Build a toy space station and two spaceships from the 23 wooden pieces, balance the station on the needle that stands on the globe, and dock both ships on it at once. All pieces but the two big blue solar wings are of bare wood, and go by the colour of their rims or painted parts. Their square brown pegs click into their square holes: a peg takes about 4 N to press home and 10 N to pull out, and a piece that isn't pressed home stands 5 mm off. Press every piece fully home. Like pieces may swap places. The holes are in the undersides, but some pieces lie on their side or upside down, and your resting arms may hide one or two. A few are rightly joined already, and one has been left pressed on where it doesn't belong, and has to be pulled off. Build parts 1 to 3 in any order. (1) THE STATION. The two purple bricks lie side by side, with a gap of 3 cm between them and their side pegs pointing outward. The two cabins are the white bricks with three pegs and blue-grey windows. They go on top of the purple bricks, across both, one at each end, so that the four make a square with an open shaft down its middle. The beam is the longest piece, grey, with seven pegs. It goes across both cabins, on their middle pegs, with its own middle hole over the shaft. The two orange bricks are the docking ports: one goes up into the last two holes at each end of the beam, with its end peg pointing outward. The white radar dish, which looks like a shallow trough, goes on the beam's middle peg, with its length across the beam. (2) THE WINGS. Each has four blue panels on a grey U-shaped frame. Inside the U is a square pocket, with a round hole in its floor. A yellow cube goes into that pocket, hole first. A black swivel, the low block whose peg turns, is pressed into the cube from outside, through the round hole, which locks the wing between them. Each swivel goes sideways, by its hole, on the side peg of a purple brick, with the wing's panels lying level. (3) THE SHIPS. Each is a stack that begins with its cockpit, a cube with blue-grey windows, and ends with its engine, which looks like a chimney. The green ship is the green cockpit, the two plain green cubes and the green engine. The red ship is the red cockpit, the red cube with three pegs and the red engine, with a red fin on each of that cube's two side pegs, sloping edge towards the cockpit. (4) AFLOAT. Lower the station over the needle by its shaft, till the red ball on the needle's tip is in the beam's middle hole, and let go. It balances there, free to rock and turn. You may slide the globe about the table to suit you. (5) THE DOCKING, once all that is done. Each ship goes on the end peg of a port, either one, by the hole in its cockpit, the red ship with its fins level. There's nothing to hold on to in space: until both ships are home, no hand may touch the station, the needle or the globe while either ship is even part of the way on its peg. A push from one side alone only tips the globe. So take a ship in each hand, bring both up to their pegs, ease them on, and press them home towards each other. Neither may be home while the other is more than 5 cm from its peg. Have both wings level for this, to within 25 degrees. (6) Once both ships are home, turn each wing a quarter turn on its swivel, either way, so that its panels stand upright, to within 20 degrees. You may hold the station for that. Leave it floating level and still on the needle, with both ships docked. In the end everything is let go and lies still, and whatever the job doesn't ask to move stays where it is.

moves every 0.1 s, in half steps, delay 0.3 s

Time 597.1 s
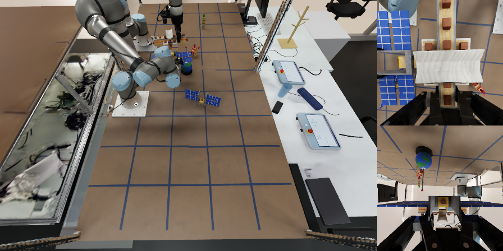C560 R471672480491529595401503489063 L482670519500600500489500599033

R501502507
R500502509
R499502508
R499502508
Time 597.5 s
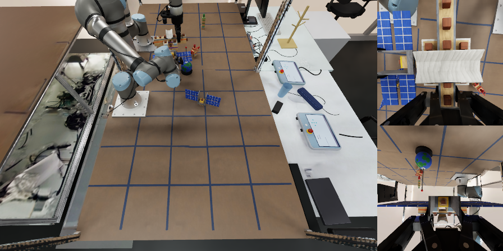C560 R471672481491529595401503489063 L482670519500600500489500599033

R499502506
R500500504
R500500504
R500500504
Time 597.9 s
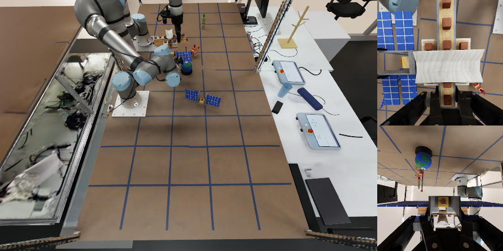C560 R471672482491530595401502489063 L482670519500600500489500599033

R498500504
hold
R498500504
hold
hold
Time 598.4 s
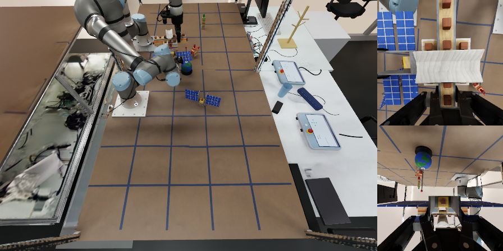C560 R471672483491530595401502489063 L482670519500600500489500599033

R501500503
R501500503
hold
R500500504
hold
R500500500
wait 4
R500500496
R501500494
R501500492
R502500490
R502500490
R502500490
R502500490
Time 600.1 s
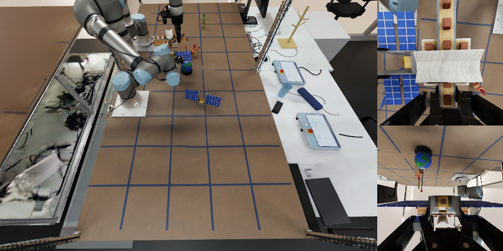C560 R471673483491530595401502489063 L482670519500600500489500599033

R501500492
R501500492
R501500494
R500500496
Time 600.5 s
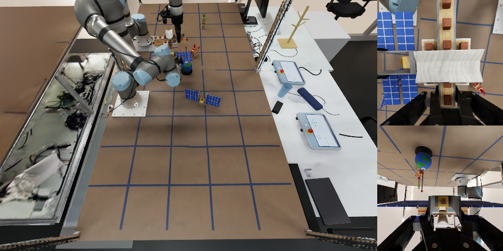C560 R471673482491530595401502489063 L482670519500600500489500599033

hold
hold
hold
hold
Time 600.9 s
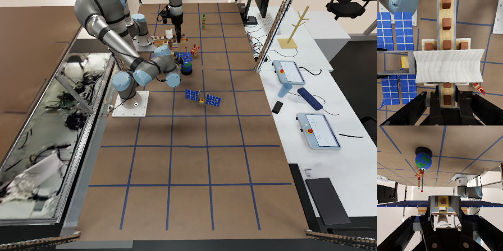C560 R471673481491530595401502489063 L482670519500600500489500599033

R501498503
R500498504504500500490
R499498506507500499490
R500498509507500499490
R500500509507500499490
R498500510
R499500508
R499500508
R499500506
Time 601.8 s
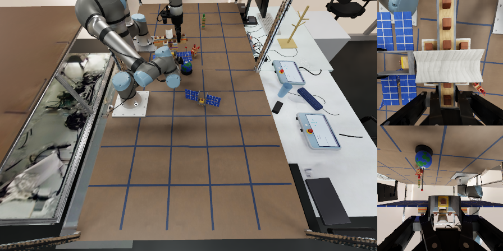C560 R471672482491527596401503489063 L482670519500600500489500599033

R499502506
R499502506
R499502506
R498502506
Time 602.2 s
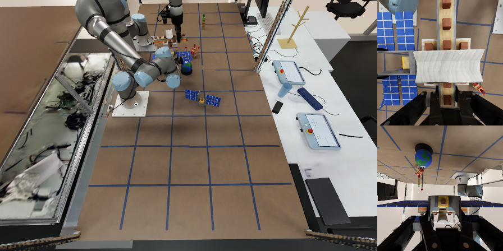C560 R471672483491526596401503489063 L482670519500600500489500599033

R498500506
R498500506
R498500504
R500500504
hold
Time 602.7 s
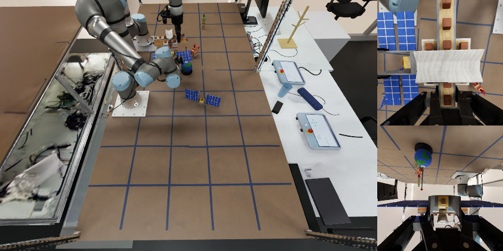C560 R471672483491526596401503489063 L482670519500600500489500599033

hold
R501500503
R499500502
hold
hold
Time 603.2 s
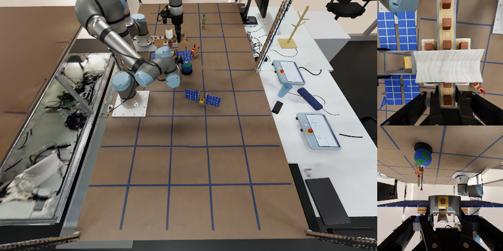C560 R471672484491526596401503489063 L482670519500600500489500599033

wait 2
R499500502
R500500504
R500500504
R499500506
R499500506
R499500506
R499500506
R499500506
R500500504
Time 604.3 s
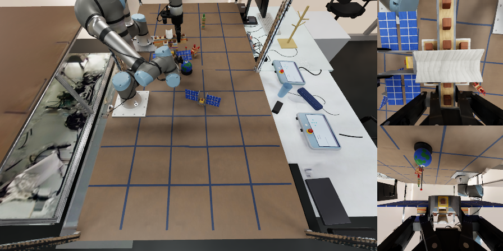C560 R471672485491526596401503489063 L482670519500600500489500599033

R500500504
hold
hold
R500500504
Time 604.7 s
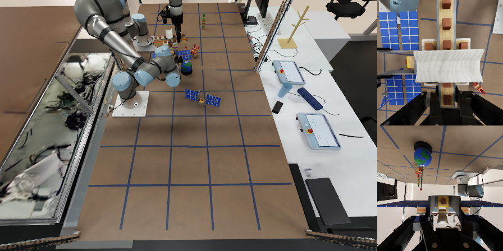C560 R471672485491526596401503489063 L482670519500600500489500599033

hold
hold
hold
R499500502
R501500503
R500500504
hold
hold
R500500500
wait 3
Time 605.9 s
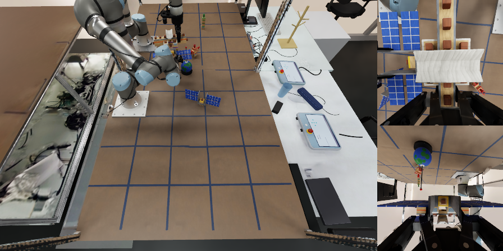C560 R471673486491526596401503489063 L482670519500600501489499599033

R499500497500500500523
R499500497500500500523
R499500497500500500523
R499500497500500500523
R500500500500500500523
R500500500500500500509
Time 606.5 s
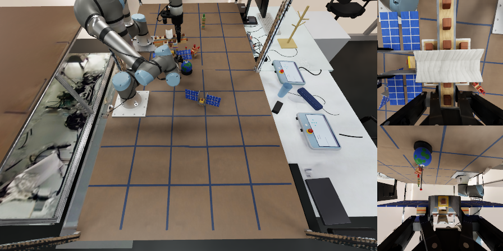C560 R471673486491526596401503489063 L482670519500600501489499599033

hold
hold
hold
hold
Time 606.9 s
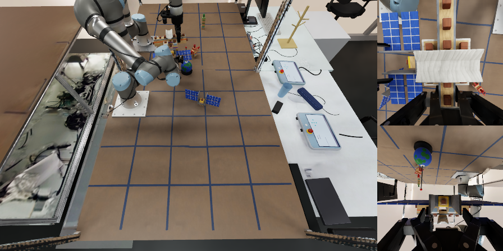C560 R471673486491526596401503490086 L482670519500600500489500599033

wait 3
R500498491
R500496485
R501494478
R504494476
R504494476
R504494476
R503494477
R504494480
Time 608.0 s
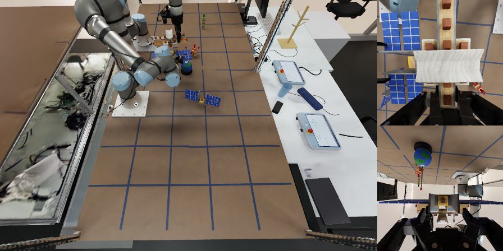C560 R470672484491526596401503489086 L482670519500600500489500599033

R504494482
R503496484
R503496484
R502496486
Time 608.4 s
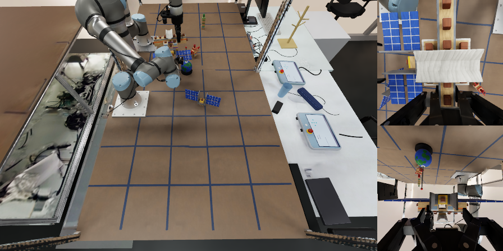C560 R471671482491526596401503489086 L482670519500600500489500599033

R504498486
R503498488
R503498488
R502498490
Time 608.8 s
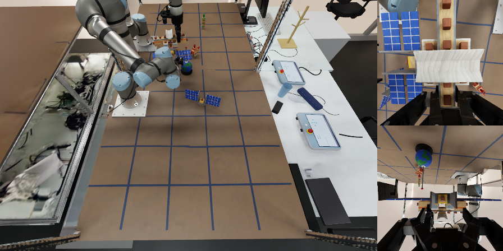C560 R471671480491526596401503489086 L482670519500600500489500599033

R502498490
R502498490
R502498490
R502498490
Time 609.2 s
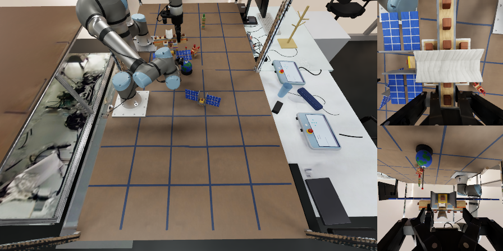C560 R471671479491526596401503489086 L482670519500600500489500599033

R502498490
R502498490
R502498490
R503498493
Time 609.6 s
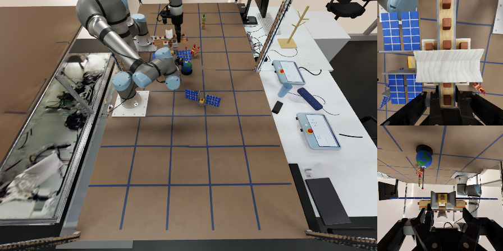C560 R471670478491526596401503489086 L482670519500600500489500599033

R502498494
R502498496
R502500496
hold
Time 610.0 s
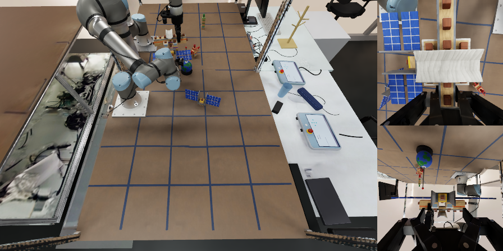C560 R471670477491526596401503489086 L482670519500600500489500599033

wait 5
L506498520
L520494574
L534488648
L537486726
L527488784
L515492736
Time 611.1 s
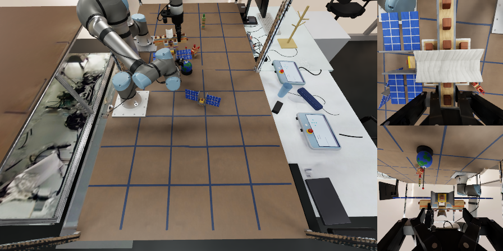C560 R471670477491526596401503490086 L483669522500600500489500599033

L493502746
L474510735
L462516721
L461518679
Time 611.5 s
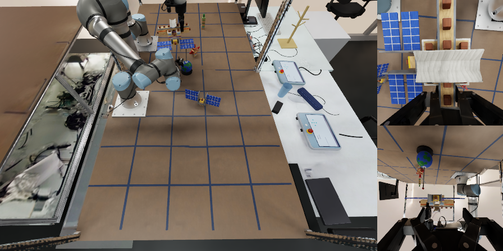C560 R471670476491526596401503490086 L487667550500600500489500599033

L467514621
L479510569
L487506536
L493504517
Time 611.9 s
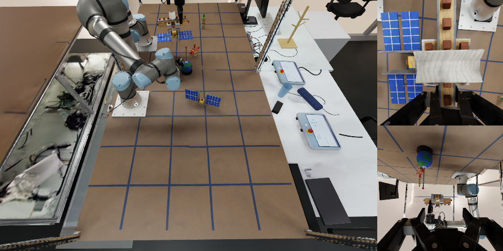C560 R471670476491526596401503490086 L484668577500600500489500599033

L497502507
L498502504
hold
hold
